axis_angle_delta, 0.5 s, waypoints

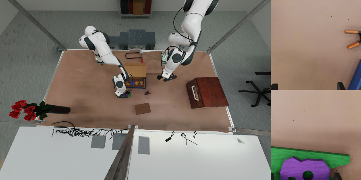R 573 -123 21, 0 1 -100, 1 -100 -1, 83. L 443 321 239, 0 0 -100, 33 -94 0, 79. Camera 854 35 1063, -31 -2 -95, -2 100 -1

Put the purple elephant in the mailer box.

right position: 0.0 -0.1 -0.2; rotation: -0.31 0.89 0.34 0.3; gripper: 4.2
left position: 0.0 0.0 0.0; gripper: 8.0
